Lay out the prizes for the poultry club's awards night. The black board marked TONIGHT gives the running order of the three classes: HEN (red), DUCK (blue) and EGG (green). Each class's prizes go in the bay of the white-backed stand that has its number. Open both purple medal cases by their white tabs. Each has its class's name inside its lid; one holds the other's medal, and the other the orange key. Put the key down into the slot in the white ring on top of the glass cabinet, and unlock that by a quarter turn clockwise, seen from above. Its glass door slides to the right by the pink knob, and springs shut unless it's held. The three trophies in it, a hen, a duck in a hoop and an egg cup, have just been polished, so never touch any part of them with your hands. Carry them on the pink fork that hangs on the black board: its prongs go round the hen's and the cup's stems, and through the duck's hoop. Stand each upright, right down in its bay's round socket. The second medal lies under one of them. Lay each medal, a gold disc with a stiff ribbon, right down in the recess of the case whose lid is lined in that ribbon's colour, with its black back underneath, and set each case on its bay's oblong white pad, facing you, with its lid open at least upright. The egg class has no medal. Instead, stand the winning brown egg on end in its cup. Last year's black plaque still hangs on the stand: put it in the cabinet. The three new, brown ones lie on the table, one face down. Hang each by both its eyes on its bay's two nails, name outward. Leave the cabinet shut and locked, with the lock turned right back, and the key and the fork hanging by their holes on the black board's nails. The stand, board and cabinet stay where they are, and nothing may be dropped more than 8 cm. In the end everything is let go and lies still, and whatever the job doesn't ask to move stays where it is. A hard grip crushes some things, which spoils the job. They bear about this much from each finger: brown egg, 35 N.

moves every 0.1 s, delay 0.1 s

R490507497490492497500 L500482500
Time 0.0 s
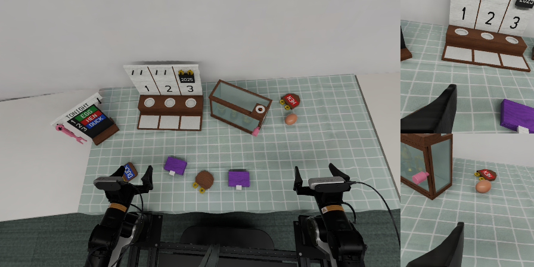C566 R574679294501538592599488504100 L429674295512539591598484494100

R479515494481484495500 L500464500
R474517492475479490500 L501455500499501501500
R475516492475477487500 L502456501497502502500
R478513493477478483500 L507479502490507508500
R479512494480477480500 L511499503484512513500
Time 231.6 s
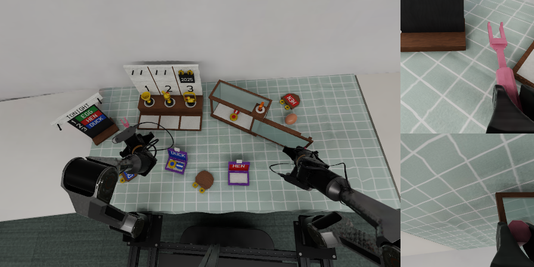C566 R575695311527582550412499548020 L410702336452558566581500559016

L495510501
L498500501
L498499500
hold
L498499500
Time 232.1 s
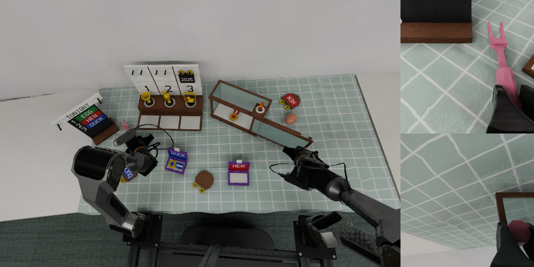C566 R575695311527582550412499548020 L408706336450557565579500561016

L498499500
L498499500
L498499500
hold
L499503500
L500507500
L500509500
L500509501
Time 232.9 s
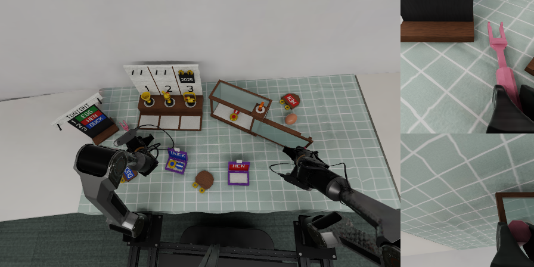C566 R575695311527582550412499548020 L408707336449557565579500561016

L501507501
L501505501
L500503500
L500502500
L500502500
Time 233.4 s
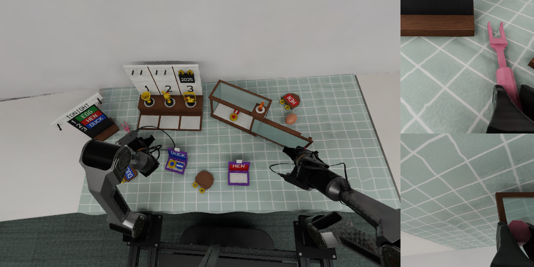C566 R575695311527582550412499548020 L408710336449557565579500561016

hold
L500502500
L500501500500500500521
L500501500500500500521
L500500500500500500516
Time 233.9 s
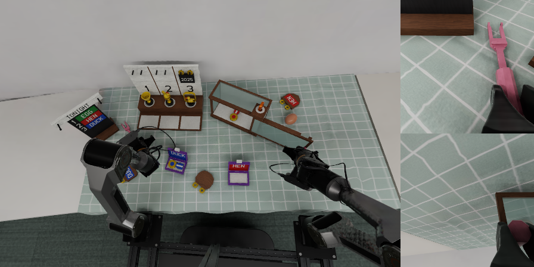C566 R575695311527582550412499548020 L408711336449556565579500561028

hold
hold
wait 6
L508490489
L516480479
L529473482500504499500
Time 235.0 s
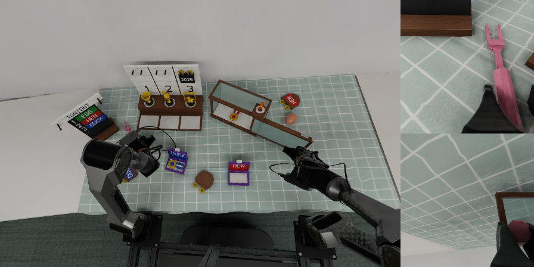C566 R575695311527582550412499548020 L409709336450556566579499561036

L538473489500508498500
L551480510502516497500
L560486525503521497500
L568487533505524496500
L574486535506527496500
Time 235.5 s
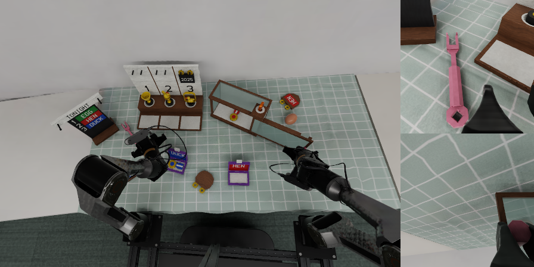C566 R575695311527582550412499548020 L427699338463553576588494547036

L576487530505527498505
L578488525504527499505
L579491519504527500500
L579494515504527501500
L580499510504528503500
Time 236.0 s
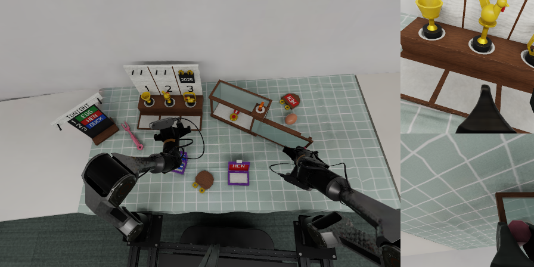C566 R575695311527582550412499548020 L457693349494546588599488513041

L581503506504528504500
L582508499504527504500
L582511495504527505500
L582514489504527505500
L581515486504527505500
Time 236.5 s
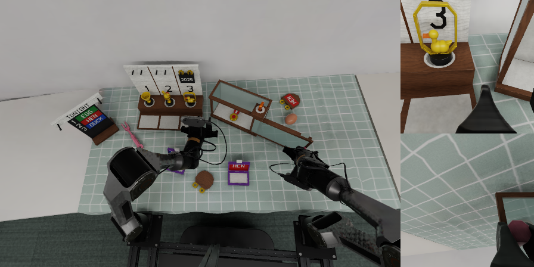C566 R575695311527582550412499548020 L489696350525541588597495475041

L566515494503521504500
L551515504502515502500
L529510505501508501500
L514506502500504501500
L505503499
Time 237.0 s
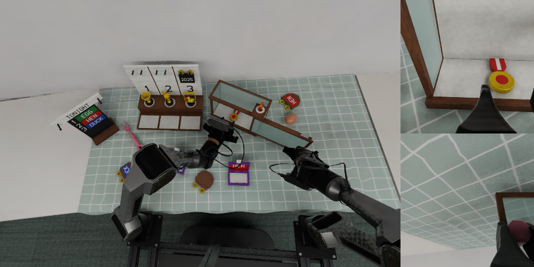C566 R575695311527582550412499548020 L510701350544539581588500453041

L503501498
L503501498
L503501498
L503501498
L503501498
L503501498
L502501498
L502501498
hold
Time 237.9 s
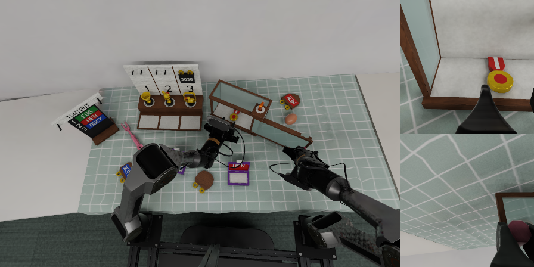C566 R575695311527582550412499548020 L511702350544539581588500452041

hold
L504502505
L507504509
L507505511
L503504508
L501503508
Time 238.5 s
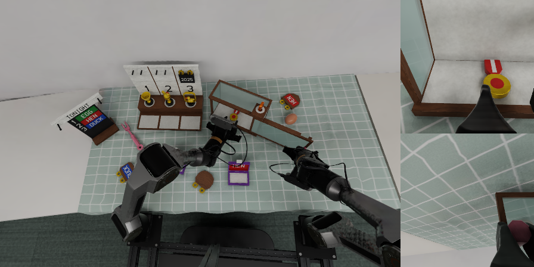C566 R575695311527582550412499548020 L514703351545539580588499452041

L501503508
L502503509
L502504509
L502504509
L501503508
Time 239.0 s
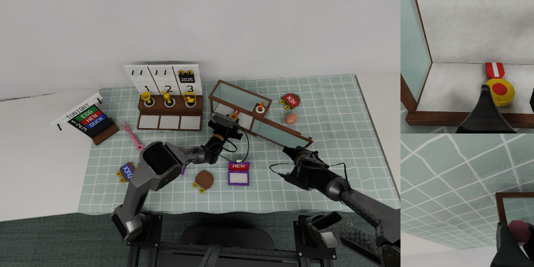C566 R575695311527582550412499548020 L515704354545539580588499452041

L499502505
L498501503
L498500502
L498500502
L498500502
L498500502
L498500502
L498500502
L498500502
hold
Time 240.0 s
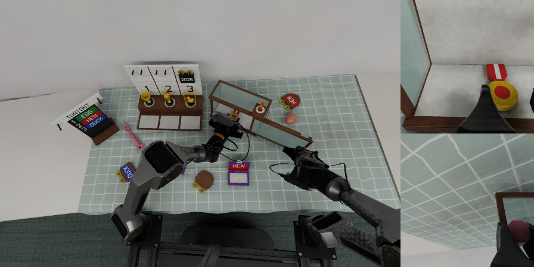C566 R575695311527582550412499548020 L516705355544539580588500452041

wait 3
L501501502
L502503504
L503504506
L504504507
L503504507
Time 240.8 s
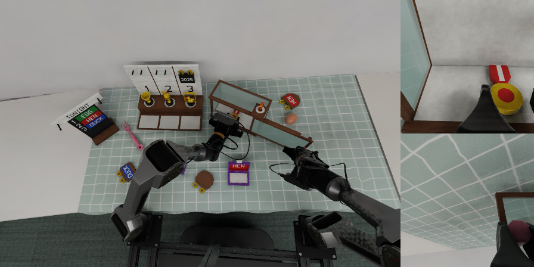C566 R575695311527582550412499548020 L516706357544539581588500452041

L503503507
L503504507
L503504507
L502503504
L501501502
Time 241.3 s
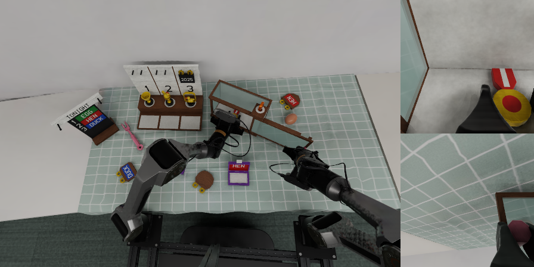C566 R575695311527582550412499548020 L518707360544539580588499452041

hold
hold
hold
L500500500500500500460
L500500500500500500460
L500500500500500500468
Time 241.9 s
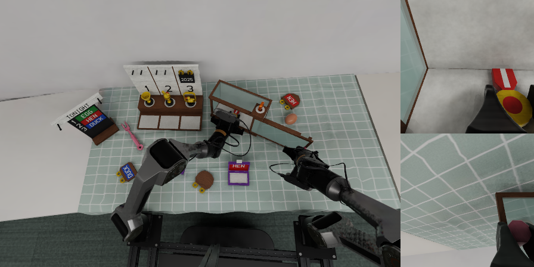C566 R575695311527582550412499548020 L518708360544540580588500452033

L500500500500500500468
L500500500500500500468
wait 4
L499496499
L499493497
L493493486
L486493474
L483493466
L483493462
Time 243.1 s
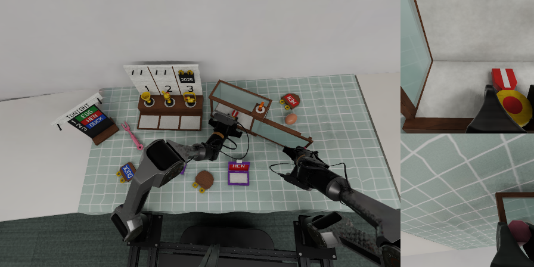C566 R575695311527582550412499548020 L515707356544541580587501451033

L486485465501500496490
L488478469501500495490
L499470476503505495490
L509465481505511495490
L521462470508525497490
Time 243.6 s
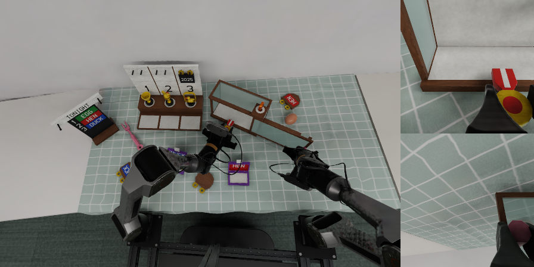C566 R575695311527582550412499548020 L510702343547540578586500448033

L529461457511536498490
L526468446511540500490
L521475442509539500490
L513483432507540502490
L507489424505542503490
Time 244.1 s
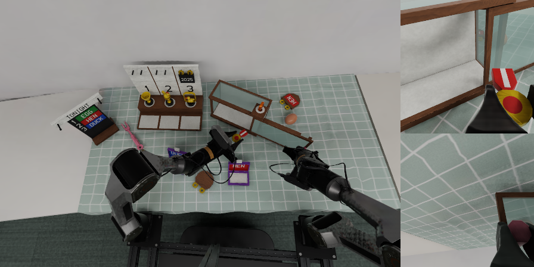C566 R575695311527582550412499548020 L519691325580533550551508414033

L498498419502541504490
L491505419499539505490
L490515437495528504490
L491522455491519503490
L495528475491509501490
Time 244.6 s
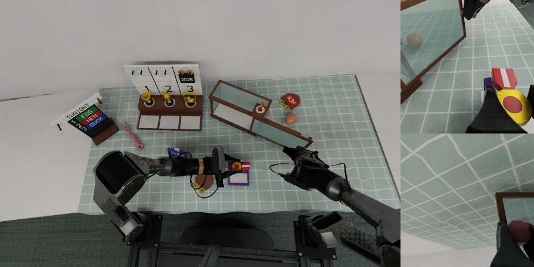C566 R575695311527582550412499548020 L517693297592539505501511401033

L497534486492503500490
L498524493495501499490
L499511496
L499501498
L499499499
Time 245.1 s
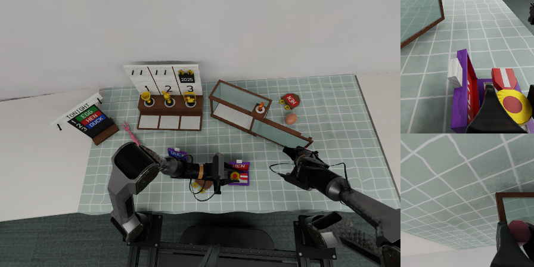C566 R575695311527582550412499548020 L516703292591541496494504400033

L499500500
hold
hold
hold
hold
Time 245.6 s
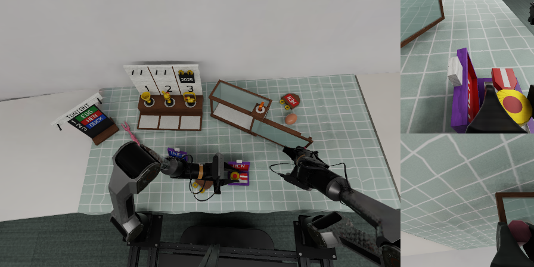C566 R575695311527582550412499548020 L516703292591540496494503400033

hold
hold
hold
hold
hold
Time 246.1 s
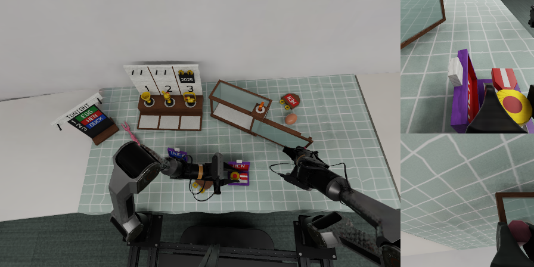C566 R575695311527582550412499548020 L516703292592539497495502400033

L500503499
L500506499498499500490
L500506500
L500507500
L501507500498499500490
L501506500
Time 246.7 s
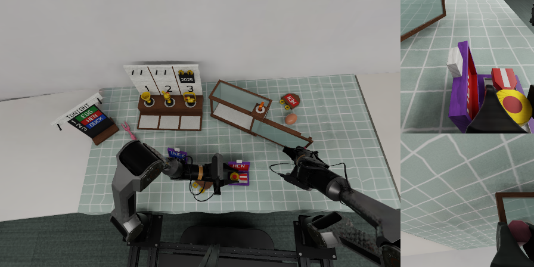C566 R575695311527582550412499548020 L515705292592540497497500400033

L501503501
hold
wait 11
L501501500
hold
L501502499
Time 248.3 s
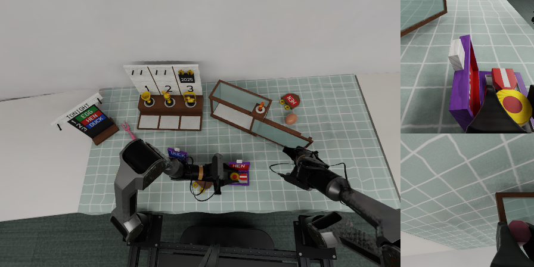C566 R575695311527582550412499548020 L516706292592539497498499400033

L501502499
hold
hold
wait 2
L500502499500502500490
L500504499
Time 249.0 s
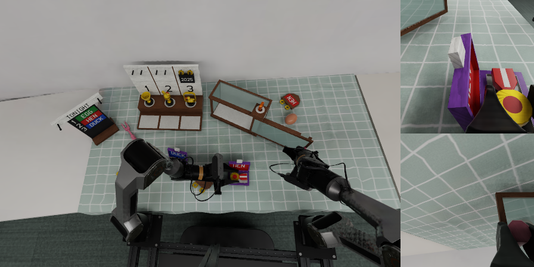C566 R575695311527582550412499548020 L516707292592539498498499400033

L500505499
L499506499500502501490
L499504499
L499502500
L499501500
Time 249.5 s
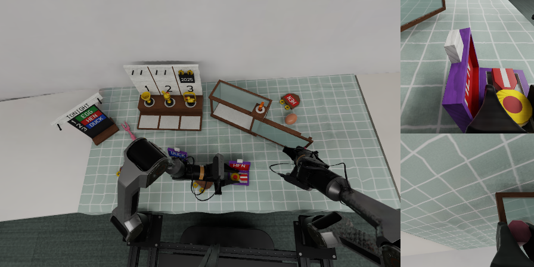C566 R575695311527582550412499548020 L516708292592539496496499400033

L498501500
L498502499
L498502499
L498502499
L498502500
L498502500
L498501499
L499501499
L499501499
hold
L498501500
L498501500
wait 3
L499501499500501500514
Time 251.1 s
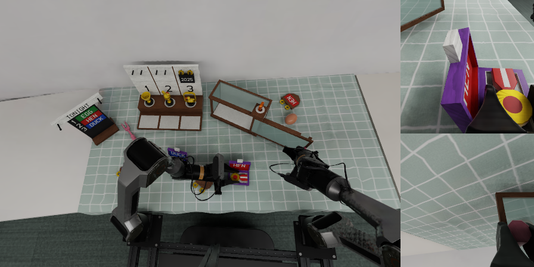C566 R575695311527582550412499548020 L516708292592539496496499400033

L499501499500501500508
L500501499500500500506
hold
hold
hold
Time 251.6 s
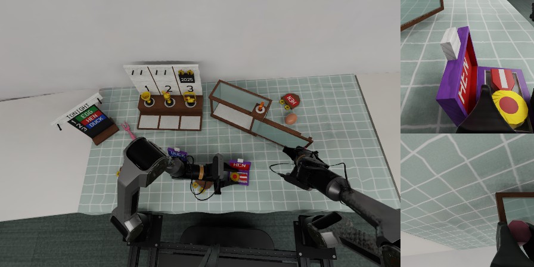C566 R575695311527582550412499548020 L516708292592540495495499400041

hold
hold
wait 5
L493490500
L487481500
L469470503
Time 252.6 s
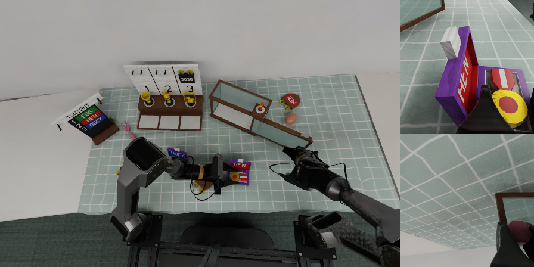C566 R575695311527582550412499548020 L515707292592539496496499400041

L454465505501499501500
L462466526507489501505
L476468546513479500505
L485468562516471499509
L483466572518465498506
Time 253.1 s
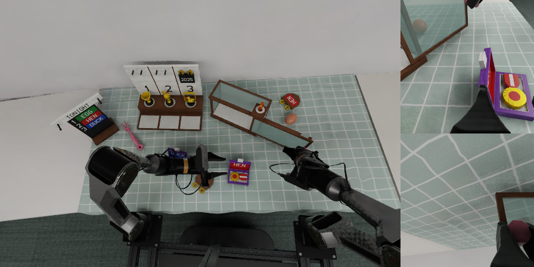C566 R575695311527582550412499548020 L504693302592537512509508401047

L476465570516464499509
L471465566515463499506
L464466557511464499509
L459466551509464499506
L454469543505465499509
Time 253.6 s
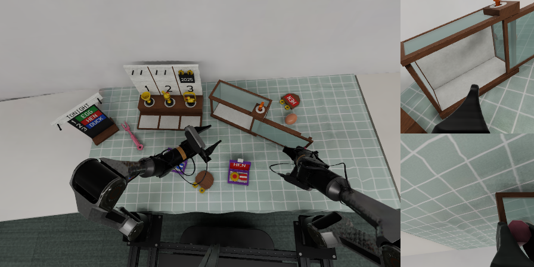C566 R575695311527582550412499548020 L495680329574527562556527422061

L450471537502465498506
L449474534499465496509
L450476532497466494506
L459479533494468491505
L467481535492471489500
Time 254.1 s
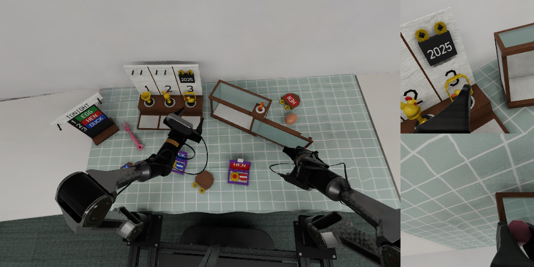C566 R575695311527582550412499548020 L475671344536525590587526458074

L480481543491474485500
L490482549490476482500
L498491549491483484500
L501500546493489488500
L501503529496495493500
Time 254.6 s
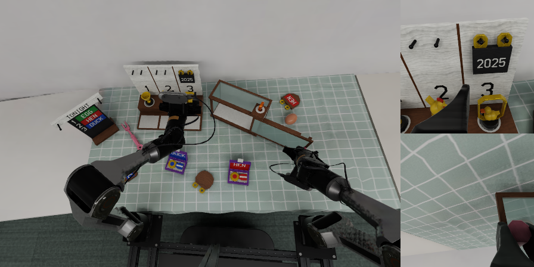C566 R575695311527582550412499548020 L469664363508531595599504490076

L502501514498499497500
L501498505
L502497503
L502497503
L502497502
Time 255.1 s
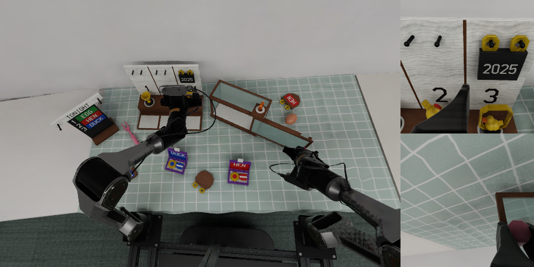C566 R575695311527582550412499548020 L469666368506534594600500494076

L502496502
L501496502
L502496502
L502496502
L501496502
L502496502
L502496502
L502496502
L502496502
L502496502
L501496502
L500497502
L500498501
L500498501
L501498500
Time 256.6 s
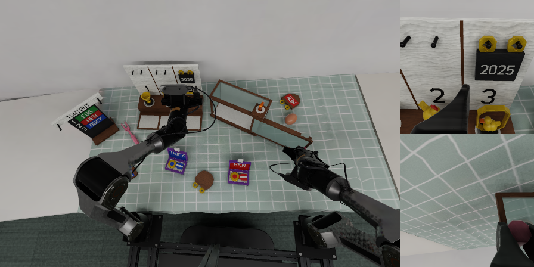C566 R575695311527582550412499548020 L470666369507534594600499493076

L501501511
L501503520
L501505523
L501505517
L501504514
L501503513
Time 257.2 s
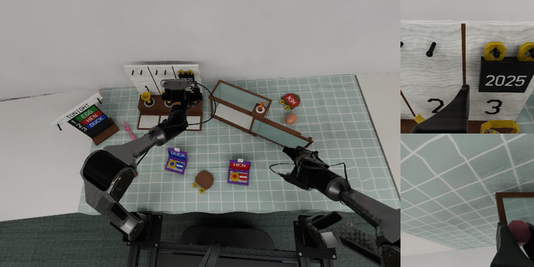C566 R575695311527582550412499548020 L469668375506534594600500494076

L502503512
L502503510
L501502508
L501501508
L501501509
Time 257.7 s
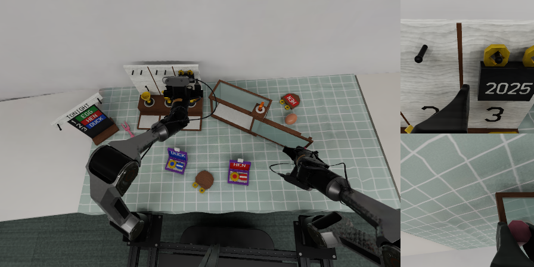C566 R575695311527582550412499548020 L470669379507534594600500493076

L501501508
L500501505
L500500503
hold
hold
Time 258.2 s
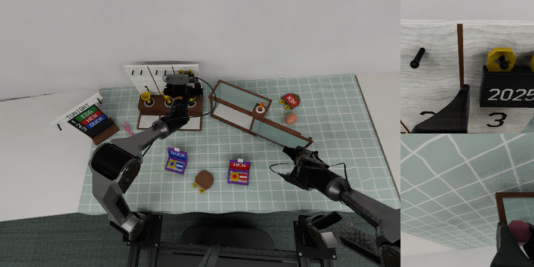C566 R575695311527582550412499548020 L470670382506535594600500493076

hold
L501500501501500500460
L501500500500500500460
L500500500500500500460
L499499500500499500460
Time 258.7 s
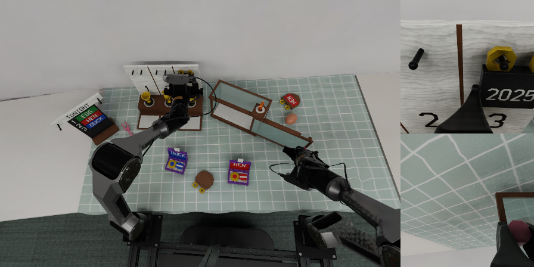C566 R575695311527582550412499548020 L470670382507534594600500493057

L499499500500499500460
L499499500500499500460
hold
hold
hold
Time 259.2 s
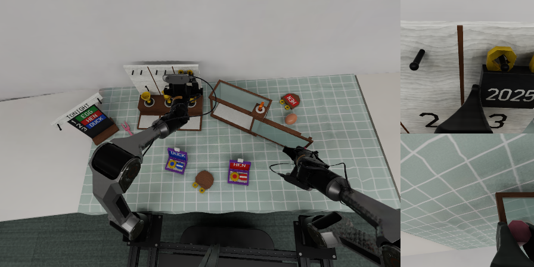C566 R575695311527582550412499548020 L470670382506534594600500493057

hold
hold
L500498499
L500498499
L500497499
L500497498
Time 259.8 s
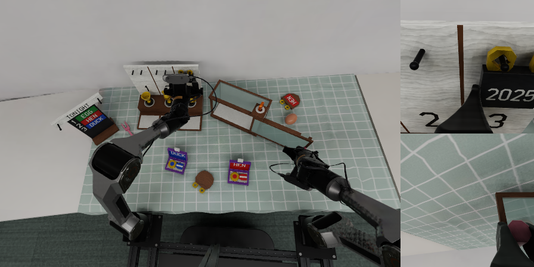C566 R575695311527582550412499548020 L470670382506535594600500494057

L500496498
L499496496
L499496494
L499497492
L499498490
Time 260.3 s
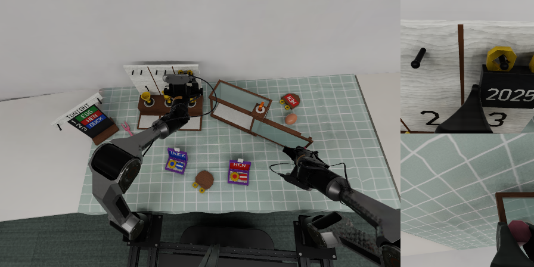C566 R575695311527582550412499548020 L470670381506535593600500494057

L499498490
L499497490
L499498492
L499498495
L499497497
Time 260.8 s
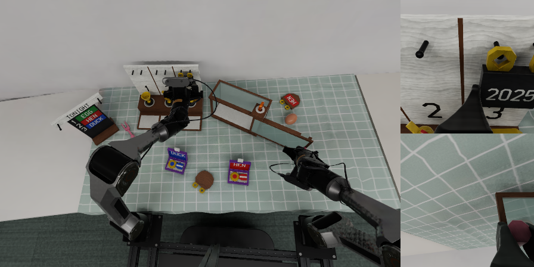C566 R575695311527582550412499548020 L470670379506535593600500494057

L499496498
L499496498
L499496498
L499496498
L499496498
L500497499
L501498499
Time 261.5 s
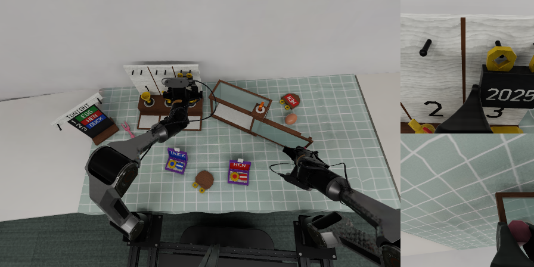C566 R575695311527582550412499548020 L470670378505535593600500494057

hold
hold
L502501485
L502503470500502501490
L510521462499505504490
L518537461499508506490
